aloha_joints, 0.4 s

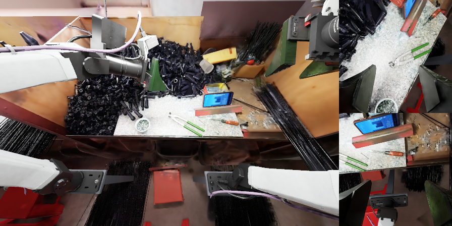R joints -16 84 109 -86 -5 -9, 269 -380 314, 50 -6 -86, -10 -99 1, 87. L joints -33 97 77 -15 29 -3, 338 -16 203, 32 -80 -50, -79 -52 32, 70. Camera 20 -63 505, 52 1 -86, 1 -100 -1
[-0.584, 1.686, 1.344, -0.267, 0.514, -0.054, 0.81, -0.285, 1.466, 1.907, -1.493, -0.085, -0.160, 1.00]

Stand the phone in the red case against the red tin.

done
